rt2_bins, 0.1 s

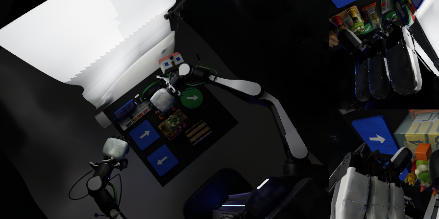R 510 -19 80, -41 4 -91, -8 -100 -1, 22, tips 40 96 67, 43 47 72, 23 74 5, 38 72 -9, 49 71 -26. L 440 271 160, -48 -39 -78, 63 -78 1, 18, tips 34 -95 73, 35 -49 74, 17 -76 7, 31 -76 -4, 42 -79 -24. Camera 215 248 1392, 21 -19 -96, -68 -74 0

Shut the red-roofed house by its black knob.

0 133 122 134 130 120 128 178 128 128 128 128 128 128 128 128 128 128 128 128 128 128 128 128 128 128 128 128 128 197 128 128 128 128 128 128 128 128 128 128 128 128 128 128 128
